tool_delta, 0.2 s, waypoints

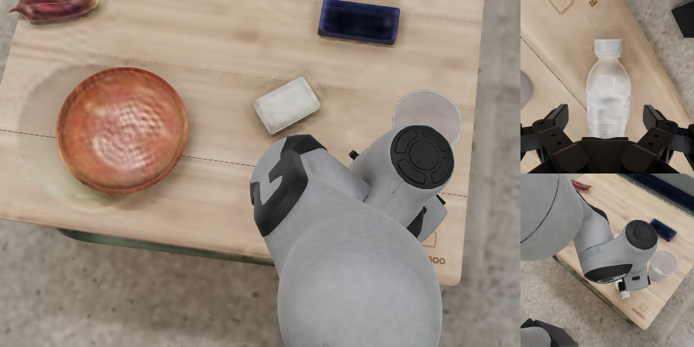R 137 968 229, -8 99 9, -70 1 -71, 85. Camera 1047, 0 96 27, 100 0 0

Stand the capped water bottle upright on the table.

R502503547499503497500
